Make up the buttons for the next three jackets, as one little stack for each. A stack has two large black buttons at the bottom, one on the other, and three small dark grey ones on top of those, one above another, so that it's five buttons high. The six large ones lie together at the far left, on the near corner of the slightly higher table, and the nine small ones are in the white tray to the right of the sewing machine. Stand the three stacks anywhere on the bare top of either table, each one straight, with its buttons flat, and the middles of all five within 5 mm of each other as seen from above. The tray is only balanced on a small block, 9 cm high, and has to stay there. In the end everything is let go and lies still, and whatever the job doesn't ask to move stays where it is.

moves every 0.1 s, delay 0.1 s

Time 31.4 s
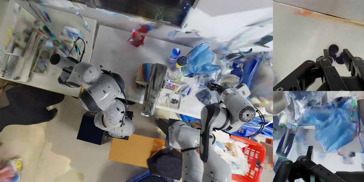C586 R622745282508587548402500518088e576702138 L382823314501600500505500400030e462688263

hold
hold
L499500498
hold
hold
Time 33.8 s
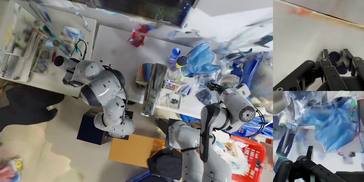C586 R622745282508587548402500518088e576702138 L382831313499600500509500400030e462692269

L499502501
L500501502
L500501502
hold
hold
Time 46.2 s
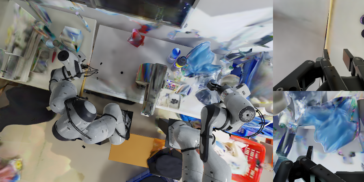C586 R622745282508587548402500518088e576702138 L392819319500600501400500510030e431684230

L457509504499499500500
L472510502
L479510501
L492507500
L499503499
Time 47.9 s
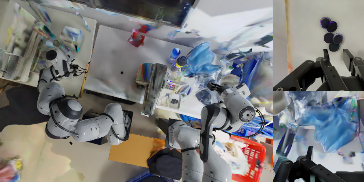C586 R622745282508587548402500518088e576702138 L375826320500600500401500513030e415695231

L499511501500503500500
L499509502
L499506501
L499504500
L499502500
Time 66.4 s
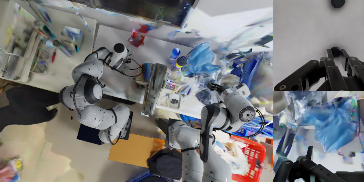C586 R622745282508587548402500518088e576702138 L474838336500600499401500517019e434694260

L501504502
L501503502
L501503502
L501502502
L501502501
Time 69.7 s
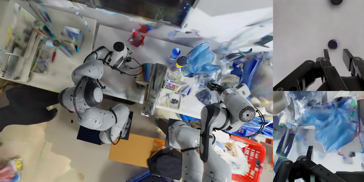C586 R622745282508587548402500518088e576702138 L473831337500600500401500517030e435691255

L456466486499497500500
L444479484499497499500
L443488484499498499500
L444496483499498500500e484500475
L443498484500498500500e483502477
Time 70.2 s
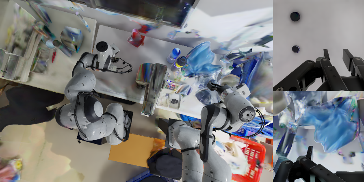C586 R622745282508587548402500518088e576702138 L448819331500600500401500511030e436683238

L443499485500498500500
L442500485500497499500
L443500486499497500500
L442501487
L442502486500498500500
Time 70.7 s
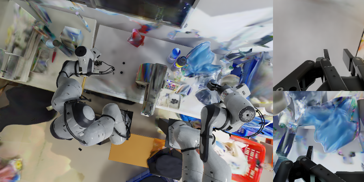C586 R622745282508587548402500518088e576702138 L417818324500600500400500506030e428685228

L442502486500497499500
L442504486500498500500
L443505487499498500500
L453507490
L461508492499499499500e478516493
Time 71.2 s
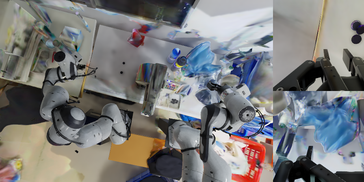C586 R622745282508587548402500518088e576702138 L387820317500600500400500501030e419690223

L474507495e483513494
L481505496
L492502498
hold
hold
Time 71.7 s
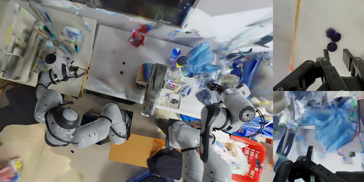C586 R622745282508587548402500518088e576702138 L376823315501600500400501500030e413695221

hold
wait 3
L500506500
L501512500
L501517501
L501517502
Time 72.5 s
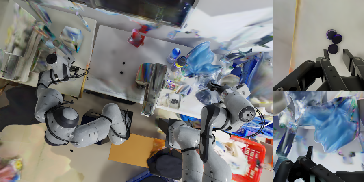C586 R622745282508587548402500518088e576702138 L376826314501600499400501500030e412696222

L499513501
L499510501
L500507501
L500506501
L500504502
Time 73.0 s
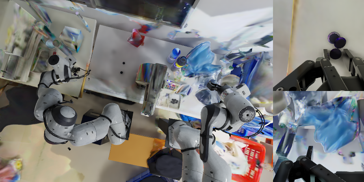C586 R622745282508587548402500518088e576702138 L376831314501600499400501500030e409699223

L500503502
L500502502
hold
hold
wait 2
L500501500501500500471
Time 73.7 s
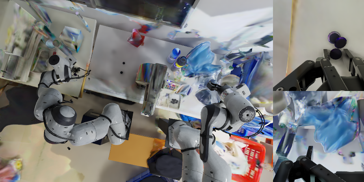C586 R622745282508587548402500518088e576702138 L376832315500600499400500500030e409699223

L500500500501500500471
L501499500500500500475
L503498499500500500482
L502492499500500500482
L501486499500500500482
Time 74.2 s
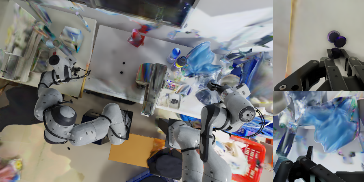C586 R622745282508587548402500518088e576702138 L376831315500600500400500500019e409699223

L500474498
L501467498
L501463497
L501464497
L502473497
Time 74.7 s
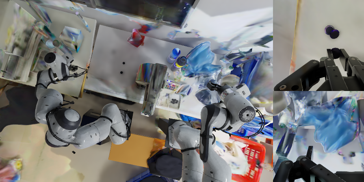C586 R622745282508587548402500518088e576702138 L376818315500600501400500500019e415693220

L502480498
L502491498
L501497498
L501500498
hold
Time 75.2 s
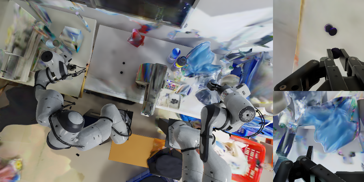C586 R622745282508587548402500518088e576702138 L376811315500600500400500500019e419690218

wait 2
L508500500
L516500501
L530502503
L538503504500501500490
L552504505500502500490
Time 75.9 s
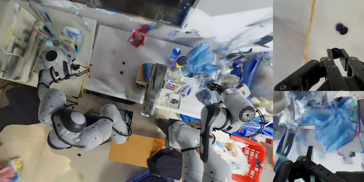C586 R622745282508587548402500518088e576702138 L385812316500600500400500501019e422688219

L560504506500503500490
L565505506500503501490
L564506506500503501490
L562505506
L562505506500502500490
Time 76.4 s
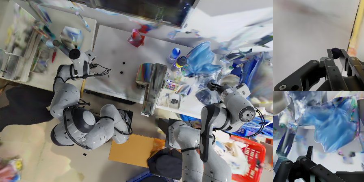C586 R622745282508587548402500518088e576702138 L417815319500600500400500507019e431683223

L562506507500503500490
L563507507500503500490
L563509508500503501490
L562511508500503501490
L557518507500503500490
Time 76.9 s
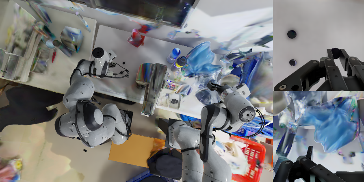C586 R622745282508587548402500518088e576702138 L450819323500600500401500513019e439681231

L533515505
L526517504501501500490
L519513504
L525523503500502500490
L520530504
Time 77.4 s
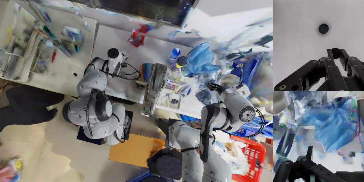C586 R622745282508587548402500518088e576702138 L468827325500600500401500516019e446681243

L512531503
L505524502
L497512504
L501510501
L502508501
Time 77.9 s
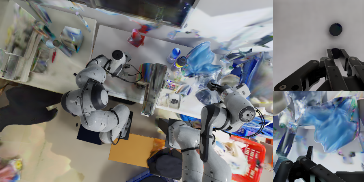C586 R622745282508587548402500518088e576702138 L472838325500600500401500517019e441687254

L499506501
L501504501
L502502501
hold
hold
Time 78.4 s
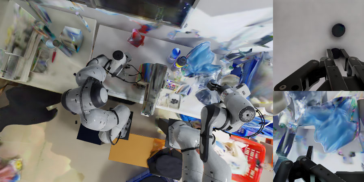C586 R622745282508587548402500518088e576702138 L472840325500600500401500517019e441688256

hold
hold
hold
hold
L500500500500501500514
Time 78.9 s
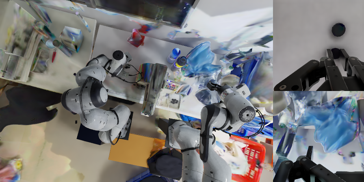C586 R622745282508587548402500518088e576702138 L472840325500600500401500517019e441689256

L500500500500501500511
L500500500500500500511
hold
hold
hold
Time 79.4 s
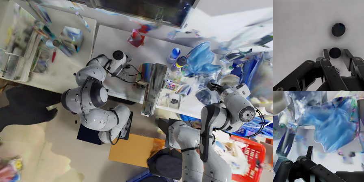C586 R622745282508587548402500518088e576702138 L472840325500600500401500517030e441688255

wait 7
L500496500
L500492500
L499486500
L499482499
L495473497500496500500
L490465497500491500500
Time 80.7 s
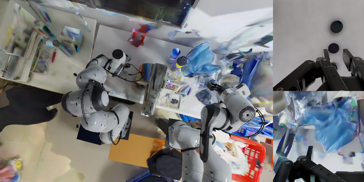C586 R622745282508587548402500518088e576702138 L472834326501600500401501516030e443685251

L476466495500489501500
L477479493499492501500
L476486493499492500500
L479487495500492499500
L461487493500488500500e479500477
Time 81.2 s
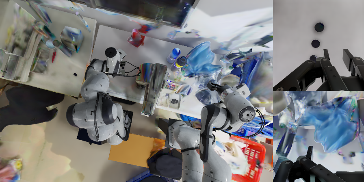C586 R622745282508587548402500518088e576702138 L462822324500600500400500499030e452678238

L449491490500484500500e474502477
L439495489500483500500
L441498490500483500500
L443500491500483501500
L442500491500483501500
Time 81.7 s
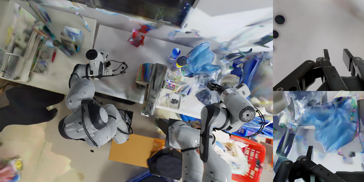C586 R622745282508587548402500518088e576702138 L434818320500600500405500470030e443679229

L440501490500483500500
L441501491500483500500
L442501492500483500500
L441502491499483501500
L442504491499483500500
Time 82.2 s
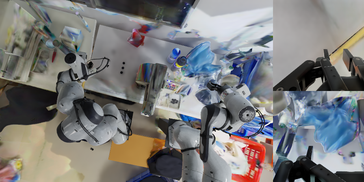C586 R622745282508587548402500518088e576702138 L403818314500600500419500441030e439681229

L441506492500483500500
L450508494500487500500
L459508495500491500500
L474506498499496500500
L479504498
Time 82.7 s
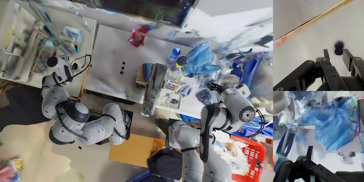C586 R622745282508587548402500518088e576702138 L377822310501600500436501424030e425687227

L491503499
L497501500
hold
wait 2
L500505500
L500512501
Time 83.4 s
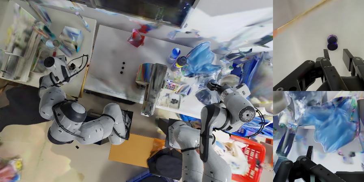C586 R622745282508587548402500518088e576702138 L374823310501600500436500423030e421689227

L500518501
L500518501
L498513501
L499509501
L499507502
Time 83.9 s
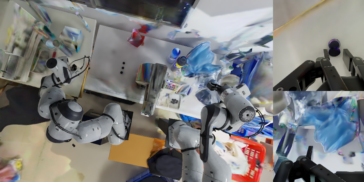C586 R622745282508587548402500518088e576702138 L374830310501600499436500424030e417692228

L499506501
L499504501
L500502501
hold
hold
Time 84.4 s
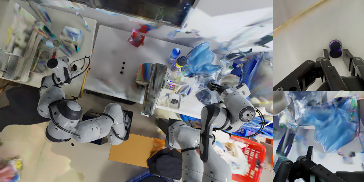C586 R622745282508587548402500518088e576702138 L374832310501600500436500423030e416693228

hold
hold
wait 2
L500500500500500500471
L500500500500500500471
L500499499500500500475
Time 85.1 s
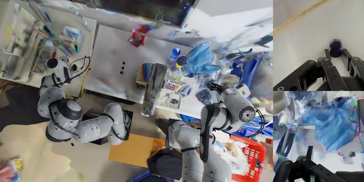C586 R622745282508587548402500518088e576702138 L374832310500600500436500423022e416693228

L501498500500500500483
L501492500500500500483
L501486500500500500483
L500473498
L501466497
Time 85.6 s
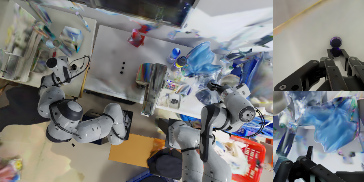C586 R622745282508587548402500518088e576702138 L374828311500600500436500423019e418692228

L502463497
L502464497
L502473498
L501480497
L502492499
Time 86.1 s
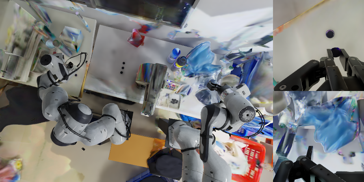C586 R622745282508587548402500518088e576702138 L373813310500600500436500423019e429685226

L501496498
L501499498
hold
hold
hold
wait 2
